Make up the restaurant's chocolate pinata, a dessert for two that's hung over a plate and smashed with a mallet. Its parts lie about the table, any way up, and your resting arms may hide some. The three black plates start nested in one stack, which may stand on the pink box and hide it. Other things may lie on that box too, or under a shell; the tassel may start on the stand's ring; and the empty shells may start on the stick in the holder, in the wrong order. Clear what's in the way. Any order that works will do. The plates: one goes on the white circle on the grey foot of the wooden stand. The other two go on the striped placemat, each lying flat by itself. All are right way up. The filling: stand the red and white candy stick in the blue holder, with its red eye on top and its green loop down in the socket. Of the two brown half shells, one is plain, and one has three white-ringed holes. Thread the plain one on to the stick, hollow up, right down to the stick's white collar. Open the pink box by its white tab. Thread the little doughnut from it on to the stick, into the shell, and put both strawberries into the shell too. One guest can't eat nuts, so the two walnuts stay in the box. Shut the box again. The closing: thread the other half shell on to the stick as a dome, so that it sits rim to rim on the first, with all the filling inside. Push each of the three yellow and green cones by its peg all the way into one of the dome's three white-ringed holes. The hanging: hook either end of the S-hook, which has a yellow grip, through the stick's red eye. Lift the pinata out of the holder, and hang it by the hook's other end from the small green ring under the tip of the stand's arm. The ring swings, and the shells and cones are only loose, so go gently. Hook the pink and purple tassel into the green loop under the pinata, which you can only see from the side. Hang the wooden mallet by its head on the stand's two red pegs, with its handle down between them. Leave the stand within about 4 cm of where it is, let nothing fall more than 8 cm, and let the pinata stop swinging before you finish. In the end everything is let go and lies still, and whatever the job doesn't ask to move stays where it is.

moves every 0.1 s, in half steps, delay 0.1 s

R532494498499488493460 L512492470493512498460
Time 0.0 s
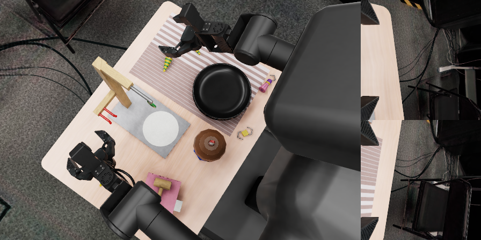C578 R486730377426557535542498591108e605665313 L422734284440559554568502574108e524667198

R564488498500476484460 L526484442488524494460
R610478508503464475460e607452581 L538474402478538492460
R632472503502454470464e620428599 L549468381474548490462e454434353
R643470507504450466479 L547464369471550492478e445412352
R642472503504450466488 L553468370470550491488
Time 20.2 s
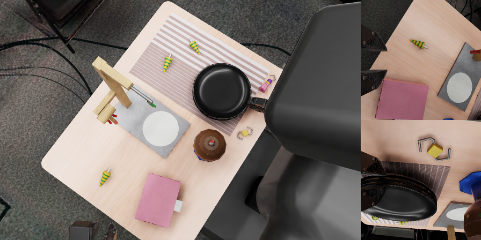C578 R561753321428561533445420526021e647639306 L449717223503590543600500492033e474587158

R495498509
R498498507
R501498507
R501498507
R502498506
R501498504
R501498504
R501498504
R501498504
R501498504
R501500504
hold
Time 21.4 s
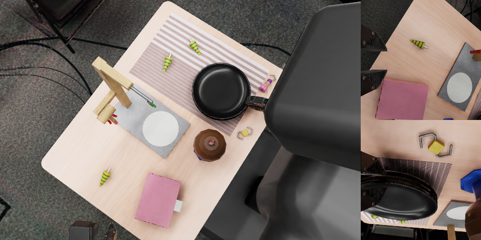C578 R560752322427560533445420525021e647639306 L449717223503590543600500492033e474587158

hold
R501500502500500500479
R501500502500500500479
R501500502500500500487
hold
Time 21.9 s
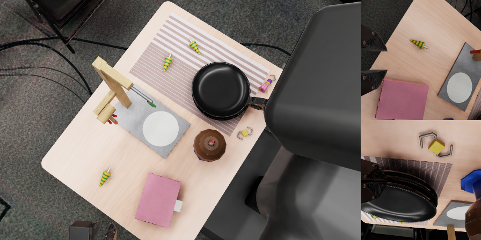C578 R560752322427560533445420525004e647639307 L449717223503590543600500492033e474587158

hold
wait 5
R500492500
R500484500
R500472500
R499462498
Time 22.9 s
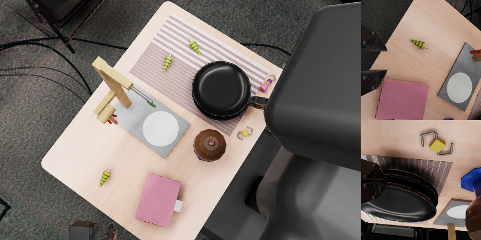C578 R561750322428560533445420525004e648638307 L449717223503590543600500492033e474587158

R499466498
R499474498
R500488500
R497494500
hold
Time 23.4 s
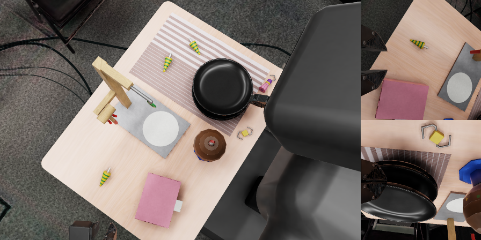C578 R561745322428560533445420526004e651634309 L449717223503590543600500492033e474587158

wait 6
R475500504500494500497
R452500507500488500497
R419496513500484503497
R400496515500480503497
R390494512501478502497
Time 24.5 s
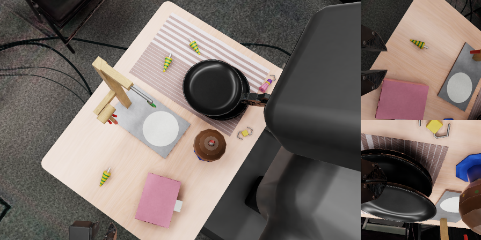C578 R550745323426561526442421521004e648637313 L449717223503590543600500492033e474587158

R391494507501478502497
R391494491501478504497
R394494481501478504497
R398498470500478503497
R394496466500480503497
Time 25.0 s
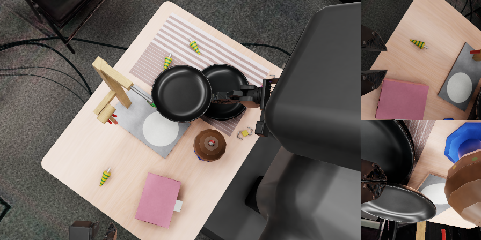C578 R525745322422561511439421508004e638647321 L449717223503590543600500492033e474587158

R404502456500480503497
R416506444497480502497
R450522430497482502497
R473532420497482502497
R490530429497486500497
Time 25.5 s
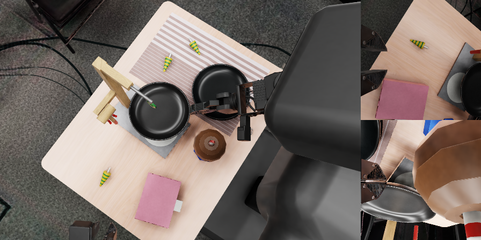C578 R509748310421561497439421497004e627655324 L449717223503590543600500492033e474587158

R490516455498492501497
R489504476
R492500483
R490496487
R491496489
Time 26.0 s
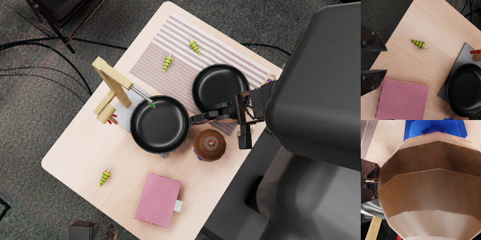C578 R509752304421561493439421493004e624657322 L449717223503590543600500492033e474587158

R491496489
R491496489
R491496489
R491496489
R494498492
R496500495
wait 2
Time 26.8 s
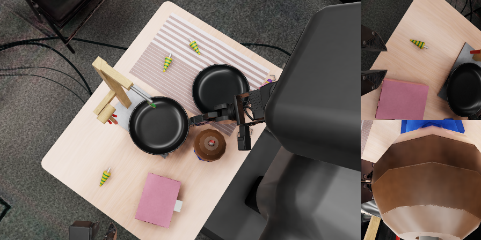C578 R508752303421561493440420494004e623657322 L449717223503590543600500492033e474587158

hold
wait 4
R498508507
R497518512
R498524517
R496524518
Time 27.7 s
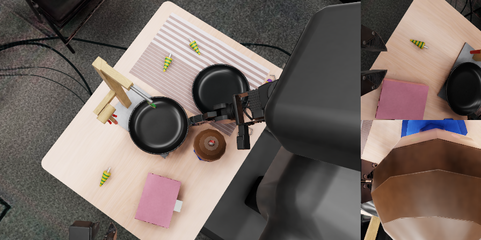C578 R507754304421560492440420494004e622658322 L449717223503590543600500492033e474587158

R497518515
R497510510
R502508506
R504506505
R505506503
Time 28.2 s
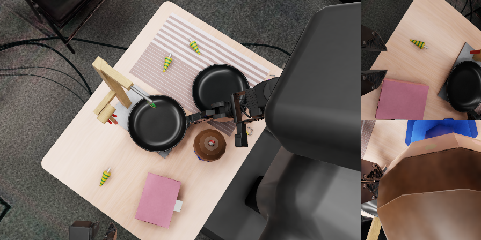C578 R506756305420560492441420494004e620659322 L449717223503590543600500492033e474587158

R505506503
R505506503
R505506503
R505506503
R505506503
R504504502
R504504502
R504504502
R504502502
R504502502499500498521
R504502502499500498521
R501500502500500500517
R501500502501500502507
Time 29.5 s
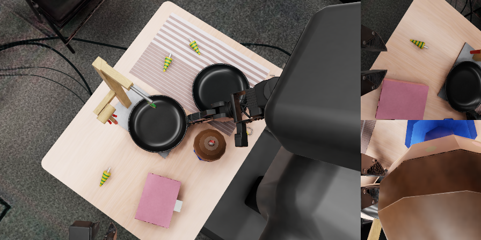C578 R507757305421561492440420495019e620659322 L449717223503590543600500492033e474587158

hold
hold
hold
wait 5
R497500500500500500477
R496502498500500500477
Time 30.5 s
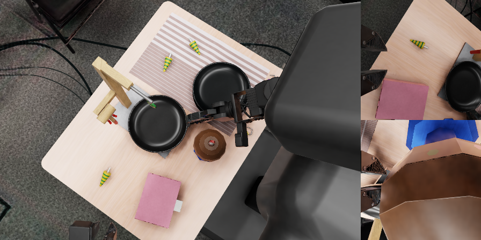C578 R507757306421560492440420495019e620659322 L449717223503590543600500492033e474587158

R496500498500500500485
hold
hold
hold
R499496496
R502492493
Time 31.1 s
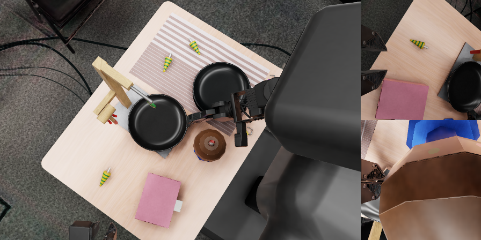C578 R507757306420560493440420494004e620659322 L449717223503590543600500492033e474587158

R506492488
R508494484
R506496485
R506498485
R505500486
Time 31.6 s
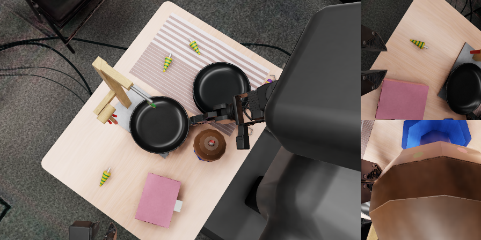C578 R508757304421561493440421494004e621659321 L449717223503590543600500492033e474587158

R501502489
R499502493
R499502493
R499502493
R501502494
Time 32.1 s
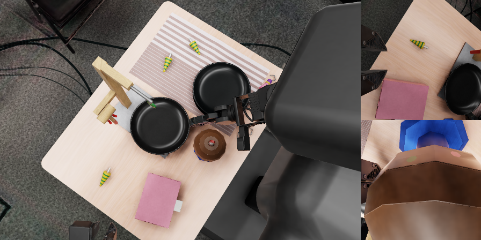C578 R509757303420560493440420494004e621659321 L449717223503590543600500492033e474587158

R501500494
R501500494
R501502494
R501502494
R501500494
R501500494499498498521
R501500494499498498521
R499500496498498501517
R499498498500500503506
hold
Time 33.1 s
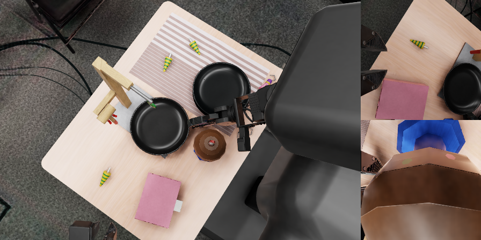C578 R509757302421560492440420494022e621659321 L449717223503590543600500492033e474587158

R497496500
R498496497
R496496498
R496496498
R496496498
R496496498
R496496498
R496496498
R497498500
R497498500
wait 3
R513494500500500500540
R527488502500500500540
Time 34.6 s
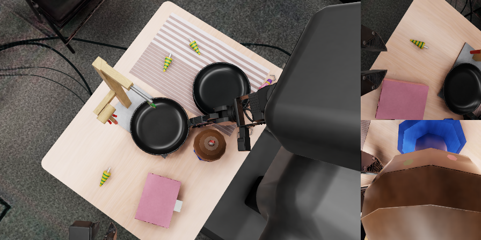C578 R509757302420560492440420495027e622658321 L449717223503590543600500492033e474587158

R552460505498500491540
R573436512496502482540
R580434501487504467540
R582452492480504452535
R565452485479504448521
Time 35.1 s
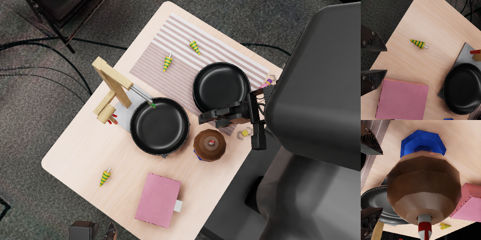C578 R522746300433573489426432503093e633650325 L449717223503590543600500492033e474587158

R552452482479506448509
R519450470479506450500
R496452460481506449500
R465446449480508455500
R456448443477508457500
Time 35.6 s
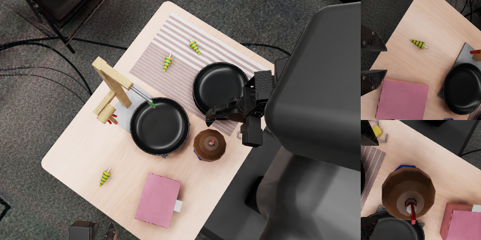C578 R532736292476594475404479516108e631651325 L449717223503590543600500492033e474587158

R459462461483506472500
R469478476492504483500
R490494490498502491500
R495498497
hold
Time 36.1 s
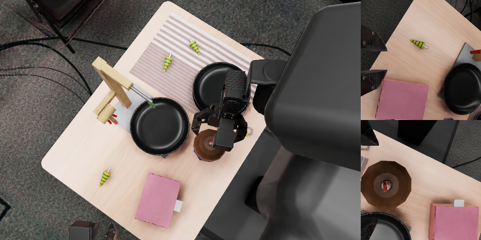C578 R526729284493594466402500521108e616661318 L449717223503590543600500492033e474587158

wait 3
R498520494
R494536489
R492542483501500502500
R494542482
R498538484
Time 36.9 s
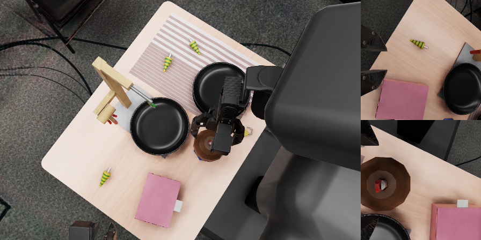C578 R525736283492594467402499521108e615662317 L449717223503590543600500492033e474587158

R497532487
R497520490
R497514492
R496506495
R498500497
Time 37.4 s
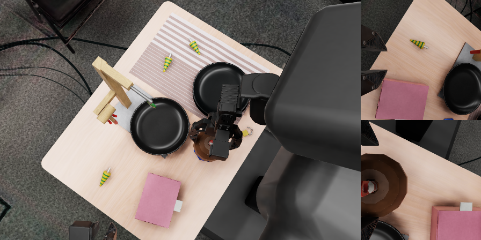C578 R525742280493594468402500521108e614663315 L449717223503590543600500492033e474587158

R498498497
R498498497
R498498497
R498498497
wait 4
R498500501500500500460
R498500501500500500460
R500500500500500500460
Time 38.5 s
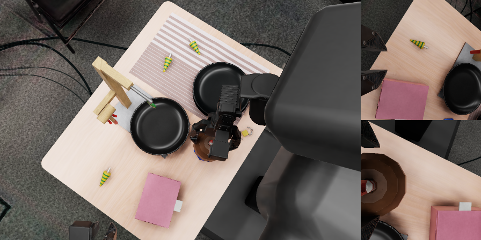C578 R525742280492594467402499521102e614663315 L449717223503590543600500492033e474587158

R500500500500500500460
R500500500500500500460
R500500500500500500460
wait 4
R500494500
R500488500
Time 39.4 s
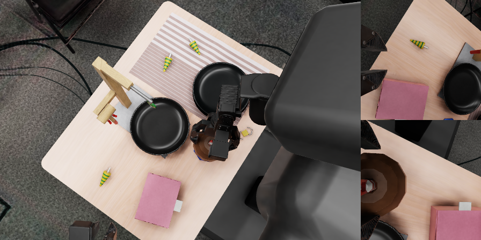C578 R524742280492594467402499521100e614663315 L449717223503590543600500492033e474587158

R501476502
R501466502
R502448503
R504436505
R505432506
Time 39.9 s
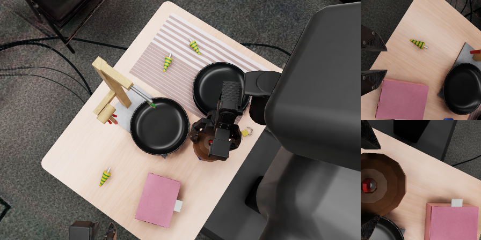C578 R524732279492594466402499521100e614663315 L449717223503590543600500492033e474587158

R508434507
R508434507e494500525
R505434506e488500527
R503462510
R502490509
